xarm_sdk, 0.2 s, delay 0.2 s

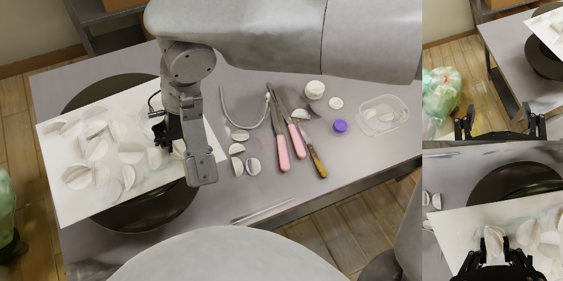R 381 -47 281, 0 12 -99, 5 99 12, 23. L 258 434 372, 76 -30 -58, -36 -93 1, 71. Camera 94 3 833, 43 -18 -89, -38 -92 0
right.set_servo_cartesian([380.8, -47.4, 281.0, 173.1, -0.2, 177.2])
right.set_gripper_position(280)
left.set_servo_cartesian([258.4, 433.8, 371.7, 179.4, -54.6, -20.8])
left.set_gripper_position(850)

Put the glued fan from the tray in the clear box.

right.set_servo_cartesian([380.5, -48.5, 290.3, 173.1, -0.2, 177.1])
right.set_gripper_position(275)
